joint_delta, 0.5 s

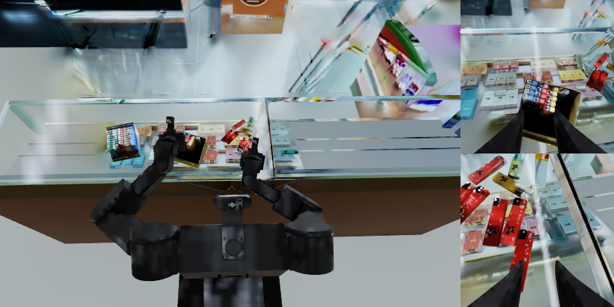R joints -30 15 58 -94 -14 -68 65, 485 -118 43, 69 -16 -70, -21 -98 1, 35. L joints 35 -38 -41 111 42 41 -62, 510 208 179, 76 -14 -64, -12 -99 7, 33. Camera -146 20 1181, 49 -2 -87, -3 -100 1

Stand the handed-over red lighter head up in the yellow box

R507487492505509501501501 L500500500500500500500501
